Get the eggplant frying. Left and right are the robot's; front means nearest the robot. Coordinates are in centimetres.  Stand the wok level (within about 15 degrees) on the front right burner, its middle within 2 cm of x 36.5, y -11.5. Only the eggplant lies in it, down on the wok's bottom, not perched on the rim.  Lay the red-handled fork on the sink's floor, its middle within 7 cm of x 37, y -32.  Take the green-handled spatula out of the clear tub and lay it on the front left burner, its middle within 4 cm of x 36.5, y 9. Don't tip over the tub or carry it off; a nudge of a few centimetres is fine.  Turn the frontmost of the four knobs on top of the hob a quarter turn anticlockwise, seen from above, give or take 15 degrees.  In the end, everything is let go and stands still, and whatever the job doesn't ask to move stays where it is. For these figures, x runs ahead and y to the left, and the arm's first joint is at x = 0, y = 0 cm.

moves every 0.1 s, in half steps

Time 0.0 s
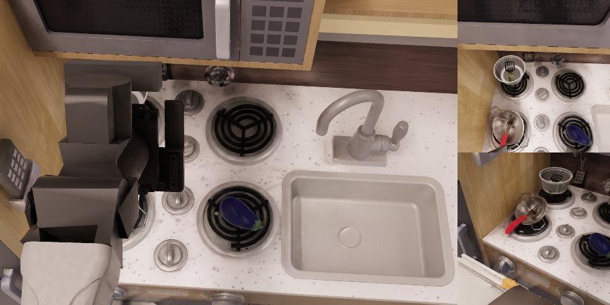C562 R473658334505569572600498495074

R490518493496504503495
R483534484493508505495
R468560474485510508489
R461582466476512507492
R461592463471514507495
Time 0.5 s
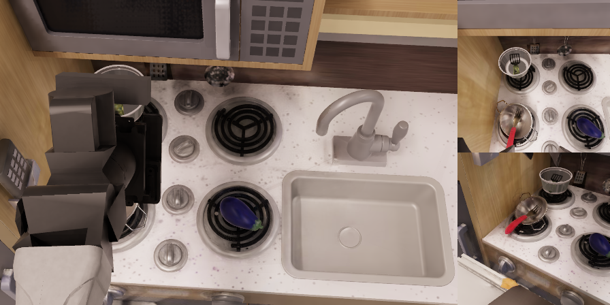C562 R467664331503573569600502493058

R476572473478512504505
R477578474473512504490
R472588472468512506490
R463602467460512506500
R474586468466510505500
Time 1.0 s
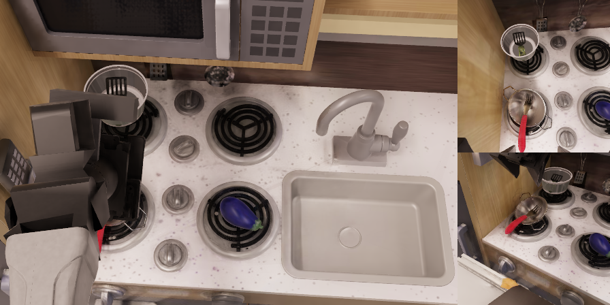C562 R460675328502581558599506489052

R474586468463510505492
R475580471463510505493
R470584471461508504500
R477568470467506503500
R480554474471506503494
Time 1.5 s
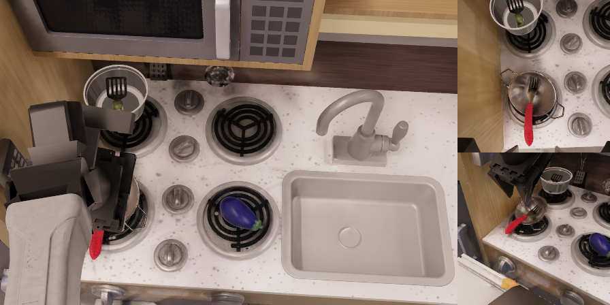C562 R456687326502590543599506484043

R482544479475504505494
R481546481475504505500
R482540483475502505500
R482532486480502503500
R484526487482502504500
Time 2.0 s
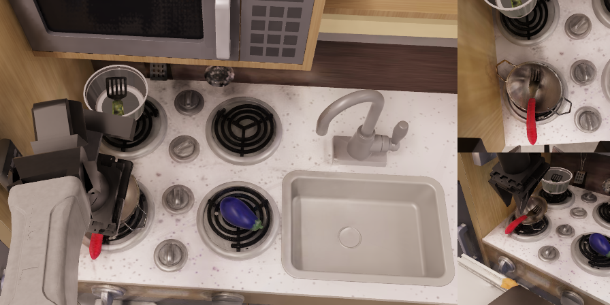C562 R453693325501594534598506481039

R486526488483502502500
R488528489483500502500
R489528490484500501500
R490524488487500500500
R492518489488500501500
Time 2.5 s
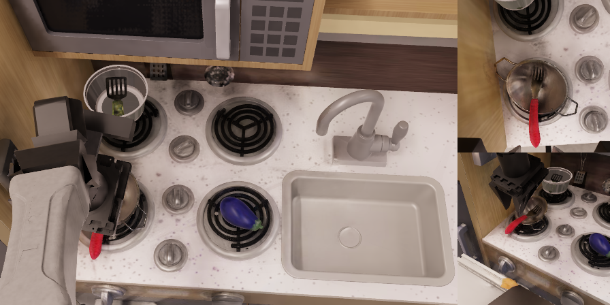C562 R452696326500595530598506480039

R493512487491500500500
R495512488491500500500
R496512486491500500500
R495512488491500500500
R497512489491500500500
R498508492493500501500
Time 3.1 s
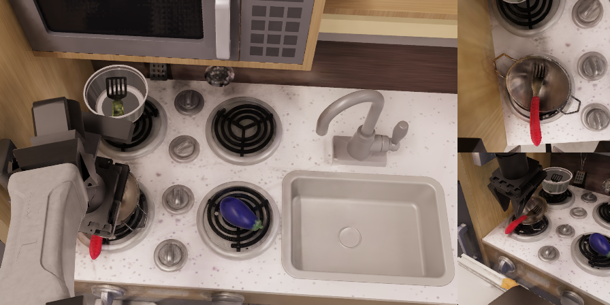C562 R451697324500596526598505480039

R500504496
hold
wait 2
R499512511504498500500
R497524519506496501500
R496540520506496501500
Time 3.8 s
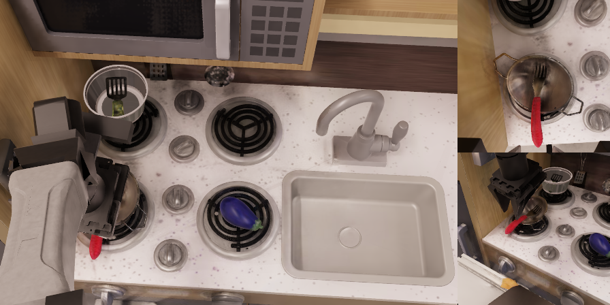C562 R451698325500596527598506480039

R495554518504494500500
R497558510503494499500
R499554506501492498500
R499542506503494499500
R499536502503494499500
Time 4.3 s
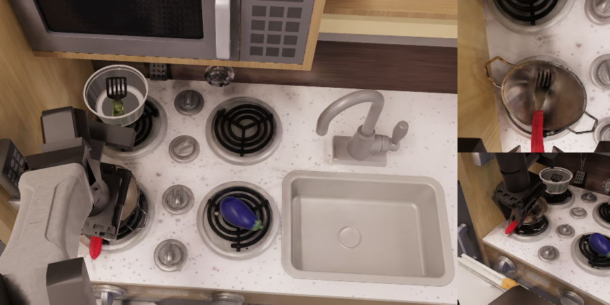C562 R450706327499597526598506481039

R501532498500494500500
R501528494498494499500
R501522494498494499460
R502516492499496497460
R504514493499496497475
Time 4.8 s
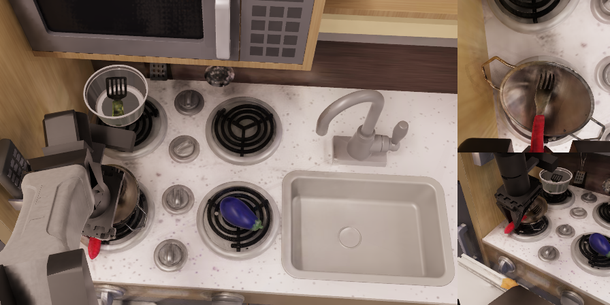C562 R450709327498597526598506482014

R504514493499496497486
R504514493499496497486
R504514493499496497486
R504502493
R505490491
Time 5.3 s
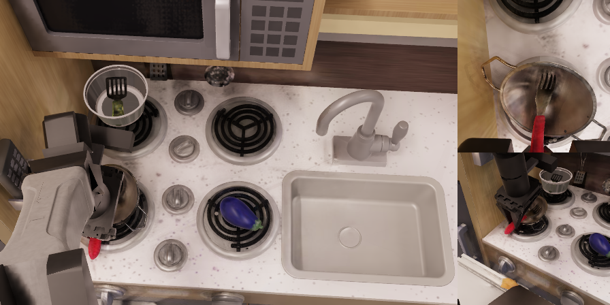C562 R450710328498596527598506484014

R503488490
R503488490
R502488492
R502488492
R502488492
R502488496
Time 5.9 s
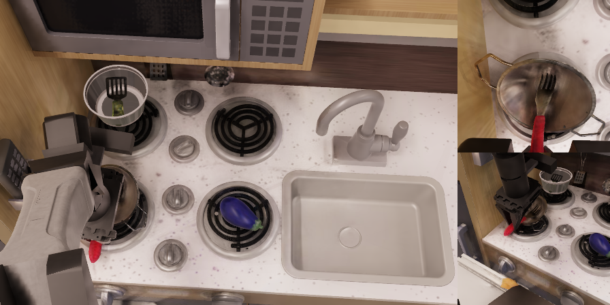C562 R450710326499597524599505484014

R501488503
R499488506
R500488509
R499490511
R499494511
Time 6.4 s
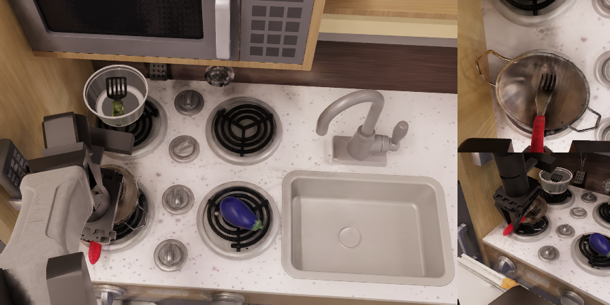C562 R450709325499597524599505484014

R498496508
R499498506
R499498506
R500500504
R500500504
R500500504
hold
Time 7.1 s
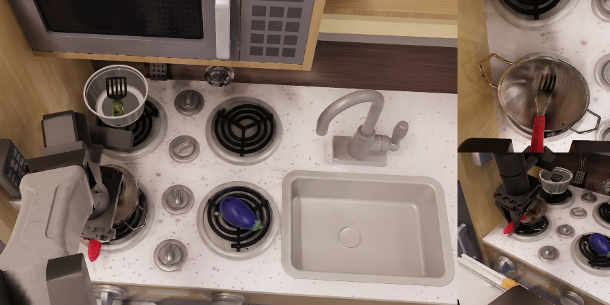C562 R450708326499597525599505484014

hold
hold
hold
R504480484494500499490
R508458468488500498490
R520420467490500497490
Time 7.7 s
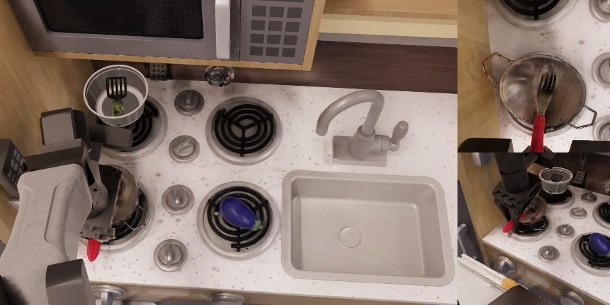C562 R450705325499597524599505484014

R533394472494500499490
R559420482497504501490
R582460487496508500490
R593500486491508500490
R563518484488502501490
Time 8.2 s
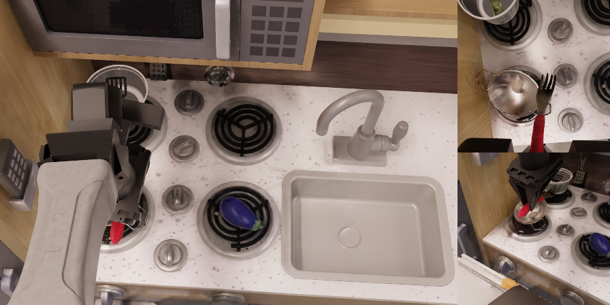C562 R464690327502595530598505478014

R558518485490502502490
R562520485489504503490
R575522486491508504490
R562522485489506503490
R560524489489506503490
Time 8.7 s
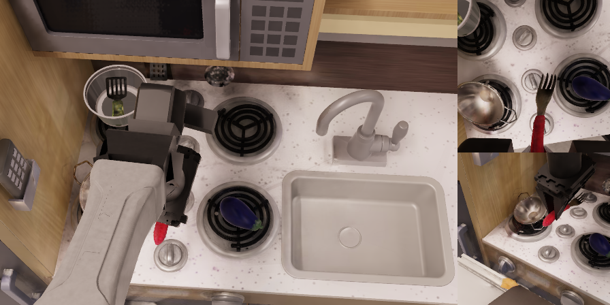C562 R478690327505595530596504472014

R561524492490508506490
R574526494490512506490
R561520496493512505490
R559518500493512505490
R562518503494514506490
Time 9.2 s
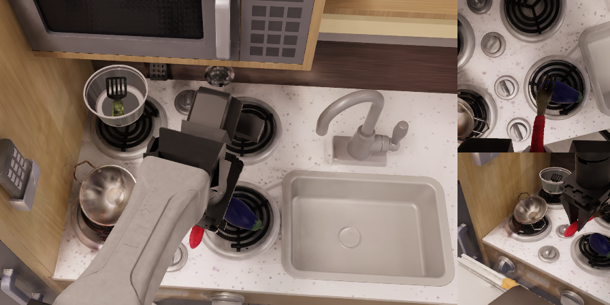C562 R492692326507596528593504463014

R574520505494520506490
R562522499494518506490
R559522500494520506490
R564520502494522506490
R579522505494528506490
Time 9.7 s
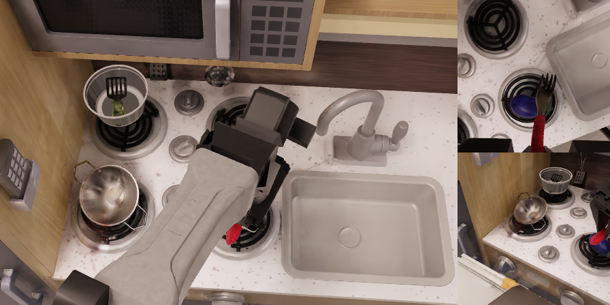C562 R504693327510596527587504451014

R561522500494524508490
R559524495494528508490
R561524496494532508490
R564524498494534508490
R575528499494540508490
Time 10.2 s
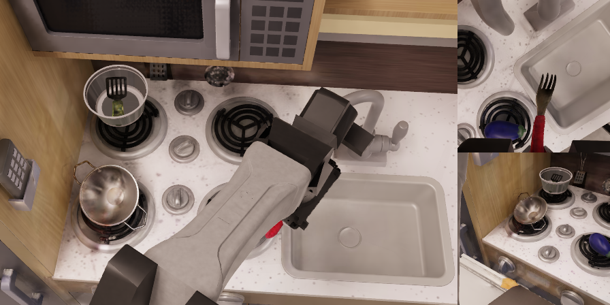C562 R521693329515595526576506435014

R576530497494542508490
R569532498494538508490
R567546497494536506490
R566558499494532506490
R567568502497530505490
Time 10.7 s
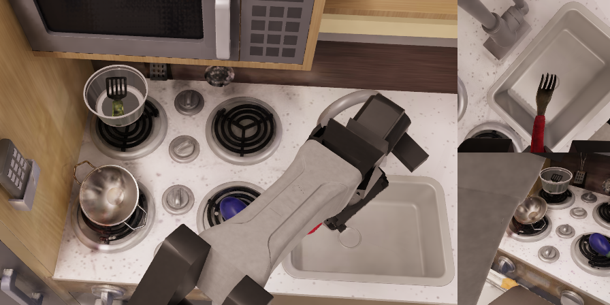C562 R536697331520595523560507420014

R559584504498524504490
R549594506499518502490
R536590508500512500490
R523600503499508502490
R514608496497506505490
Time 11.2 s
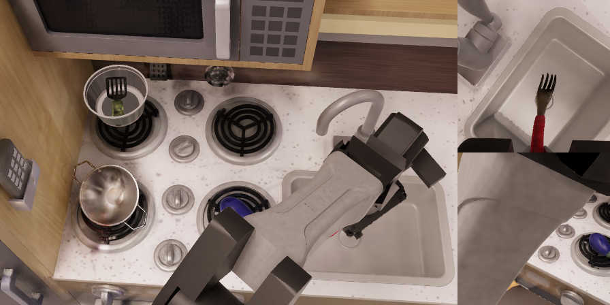C562 R544709333523594523555507417014

R507610490494506506490
R503604486494506508490
R500592487494504508490
R499578486494504506490
R499570486494504506490
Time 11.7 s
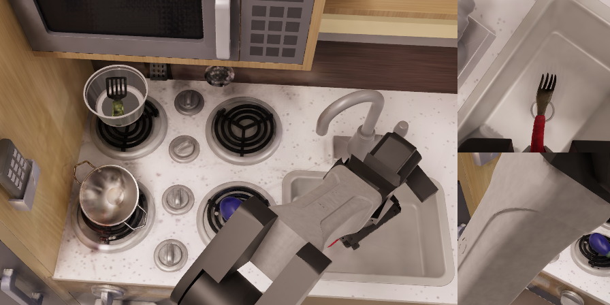C562 R546721333523595522554507416014

R496566482494504508490
R495560479494504508490
R490558477493504510490
R487556473491504509490
R484558474490504511490
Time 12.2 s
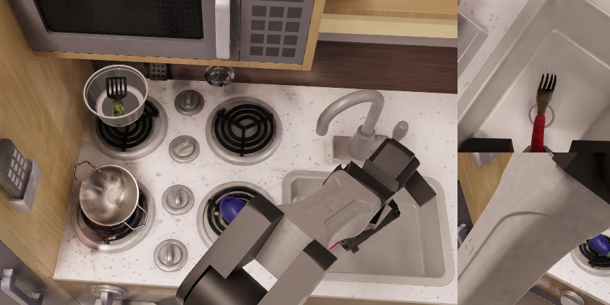C562 R546725333523595523554507416014

R484560471489504512490
R484558471489504512490
R484550474490504511490
R486544475491504509490
R486542475493504510490
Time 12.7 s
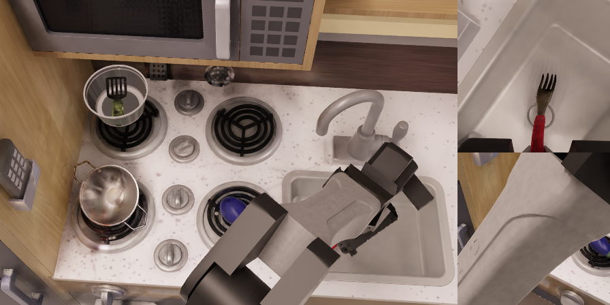C562 R546727333522595521554507416014

R486542475491504509490
R486540475491504509490
R487536477493504510490
R491524484494502506490
R497508494
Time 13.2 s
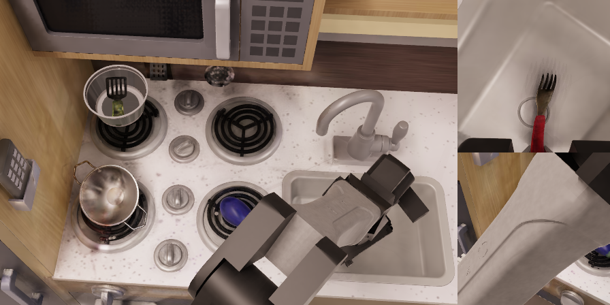C562 R544733329518597517552505415014

hold
R500496504
R500496504
R500494504
R500496504
R500496504
R501496503
R501496503
R501496503
R501496503
R503496504
R503496504
R503496504
hold
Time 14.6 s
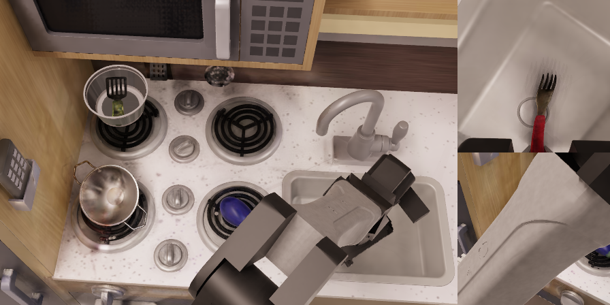C562 R544733329518597517552505415014

hold
hold
R500498500500500500522
R500498500500500500522
R500498500500500500521
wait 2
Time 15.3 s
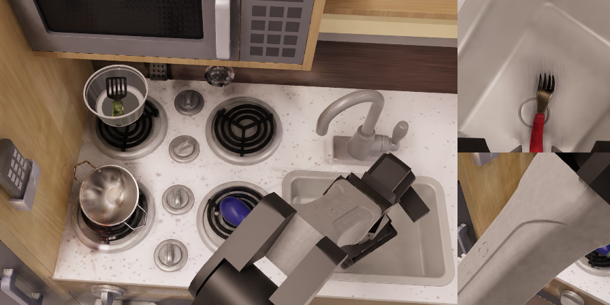C562 R544732330518597518552506415036

hold
hold
R495478493496496503500
R489456487495492504500
R490430485496476503500
R492408485499460497500
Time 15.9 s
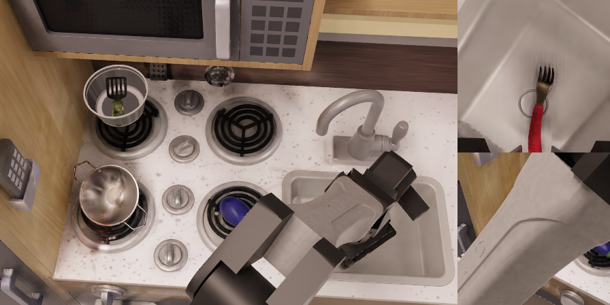C562 R543729328515598515556504417036

R498406487501448494500
R500416491504442493500
R498432490503440495504
R494446486500440496500
R491448484499440497505
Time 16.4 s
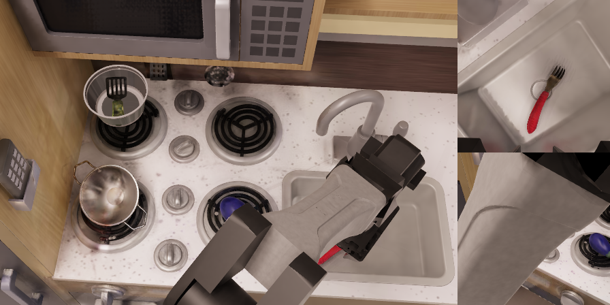C562 R542716326513597520578502437040

R491444484502440496500
R488440489503440495500
R485440494503442495500
R476444499503442495505
R469450504503442495505
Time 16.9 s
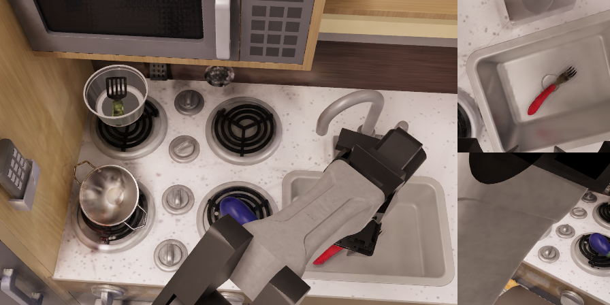C562 R540707323507597522595500469044

R456454511503442495505
R444456516503440495500
R431464520502442496500
R422472520501442498500
R415482519498442499505
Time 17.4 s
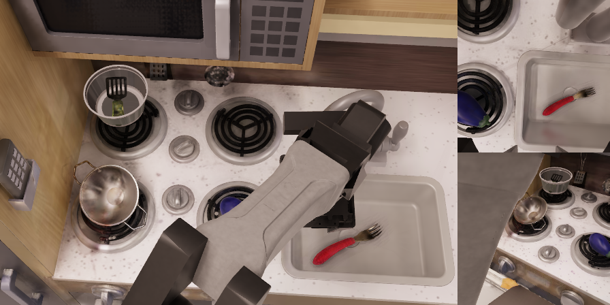C562 R529700328503597525600496503048

R416486517498442499505
R424488516498442499505
R432490514499442497500
R442492512499444497500
R447494510499444497500
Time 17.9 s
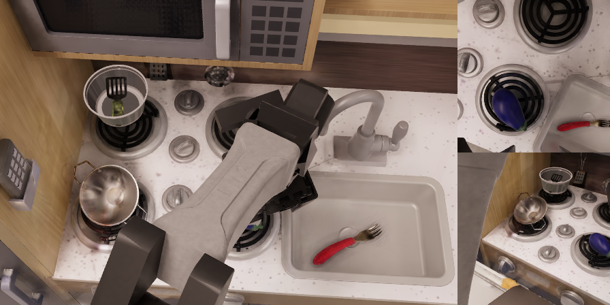C562 R516698333496597523592495538053

R451496511499442497505
R454496510499442497505
R466496505501458498500
R470498502501460498500
R474498502501462498500
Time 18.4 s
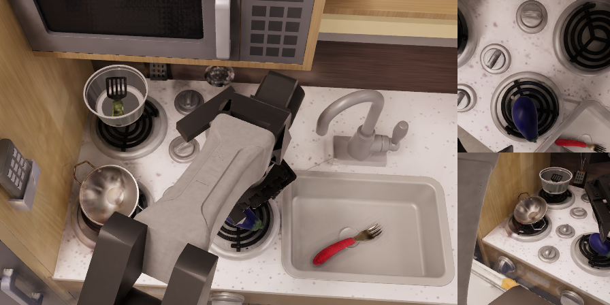C562 R510699335491598520578494562058

R471498503501462498500
R470498505500464500505
R471500503500468500505
R474500502500468500500
R481500501502476501500
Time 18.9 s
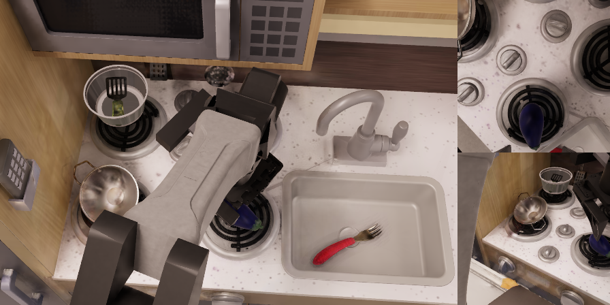C562 R506699336489598518565493576063

R482500500502482501500
R482500500501488503500
R483502498501490503500
R486502497501492503500
R488500496501494503500
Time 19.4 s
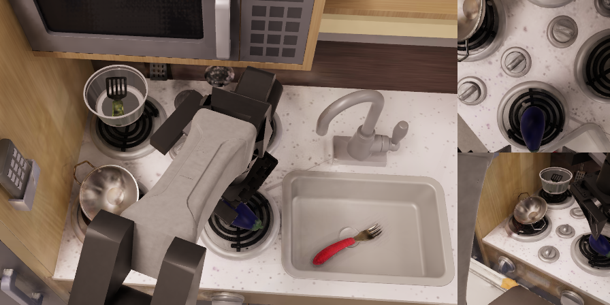C562 R505699337488598518561493579063

R488500496
R488500496
R488500496
R490500497
R494498499
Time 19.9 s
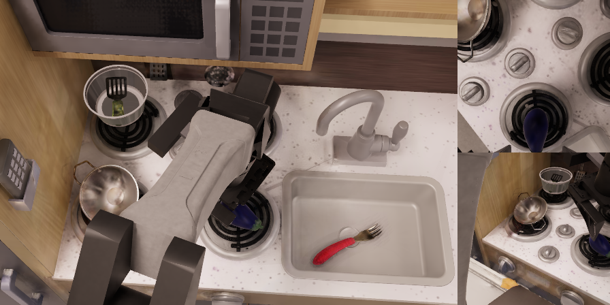C562 R504699336487598517560494580063

R497496501
hold
hold
hold
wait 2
R498518508503496506500
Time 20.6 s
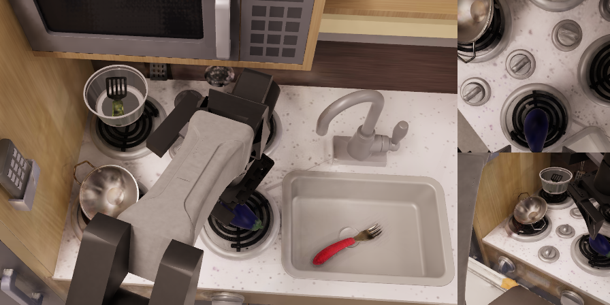C562 R503699336486597518559494580063

R495536513507492513500
R494552515507490517500
R497560514504490518500
R505560512501494516500
R509558505497496514500
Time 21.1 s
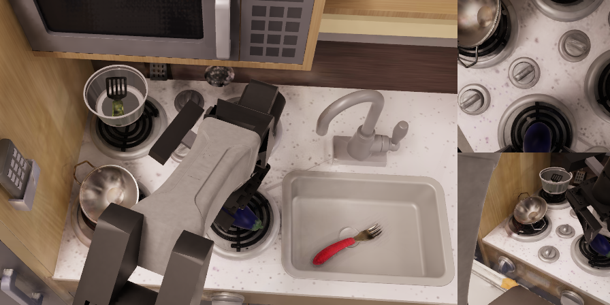C562 R501704338478595520555496584063

R507552499496498512500
R508546498495500509500
R508538498496500507500
R507532499495502504460
R507526499496502503460
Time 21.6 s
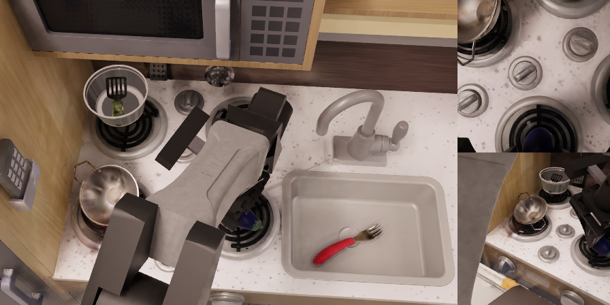C562 R502708337473594519554499584041

R507524499496502503474
R505524498496502503491
R506524497496502503493
R506522497496502503493
R506522497495502502492
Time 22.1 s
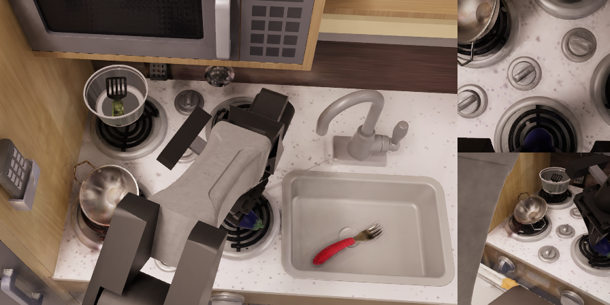C562 R502708338472594519554499584032

R505514496
R504506493493500501490
R505502496
R506498497496500498490
R506498497
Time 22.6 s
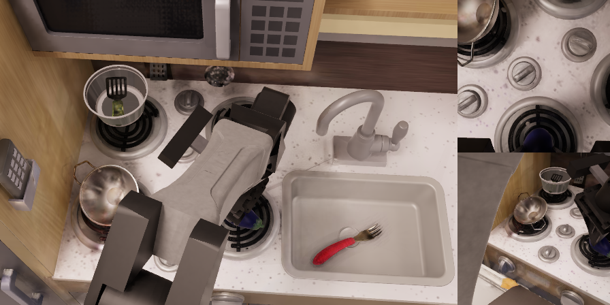C562 R502708338471594518554500584031

R506498497
R506498497
R506498497
R505498496
R506498497
R505498496
R505498496
R506498497
R504498497
R504498497
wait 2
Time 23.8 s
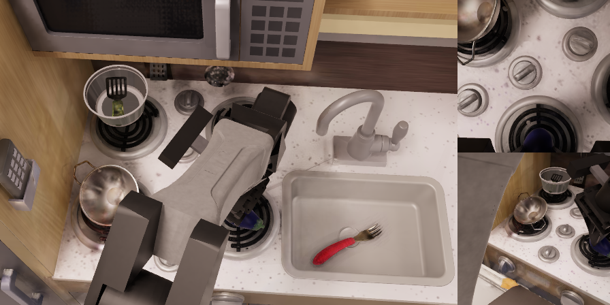C562 R502708337471594518554500584031

hold
hold
hold
R498480492498508504490
R497460480496514507490
R485428481502530508490
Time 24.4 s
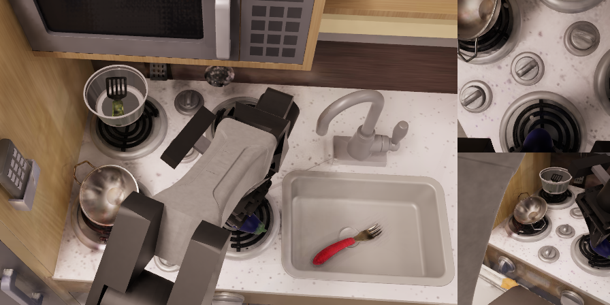C562 R503707335471595515557504582031

R470400489509542509490
R439404504516546508490
R416424514519546510490
R398460518516540513490
R391484522512540515490
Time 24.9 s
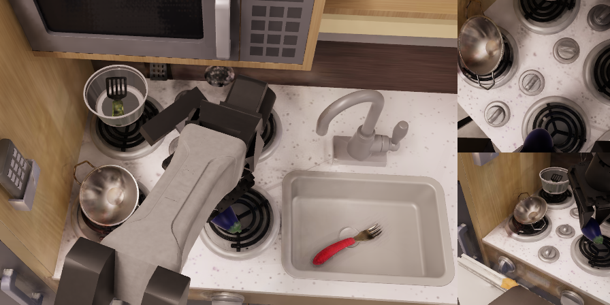C562 R493696334475593525575502566031

R396486526515542515490
R403480530519542512490
R405472534522544509490
R406470536522546509490
R412472535520544509490
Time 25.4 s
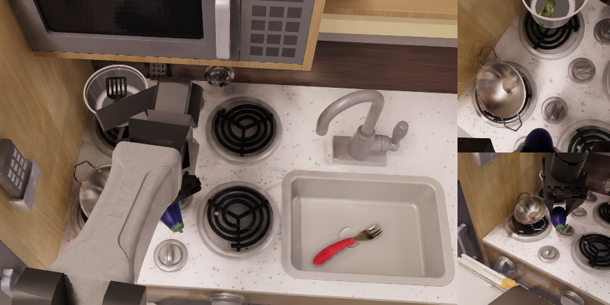C562 R476696336477592533587504549031

R411476532520542509490
R409478531519540510490
R414480527519536510490
R423492534519532510490
R438502540519526510490
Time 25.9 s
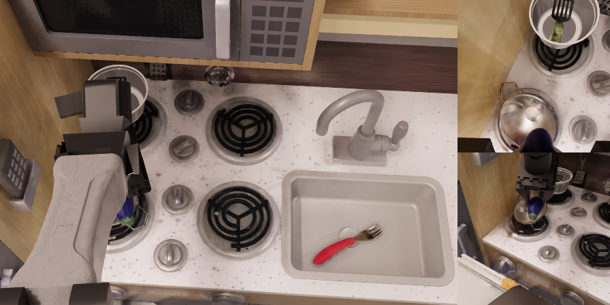C562 R458696340482589542595504530031

R455502537518520509490
R470514536514514507490
R478524529510510507490
R482530522506508506490
R480526517506504506490
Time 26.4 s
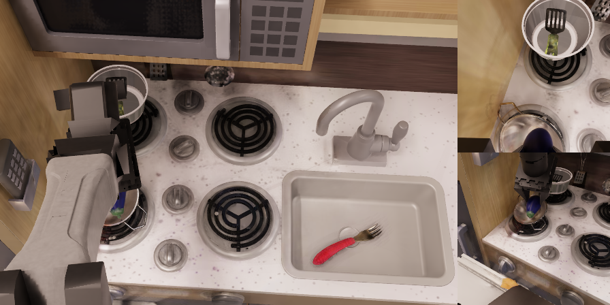C562 R455700345485587547597505522031

R480518517506502506490
R479514514506500506490
R481514510504500505490
R483516507503500504490
R482518504
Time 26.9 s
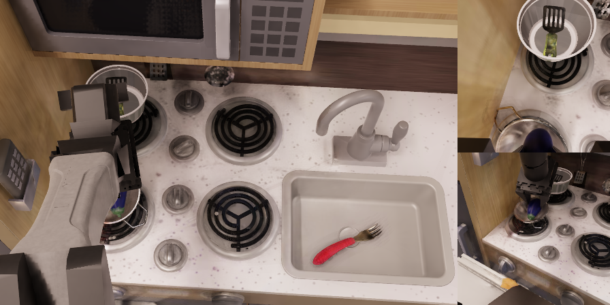C562 R455704347486587548598505520031

R483514502500498504490
R482508500
R482504500
R482500500503498504490
R482500500503498504490
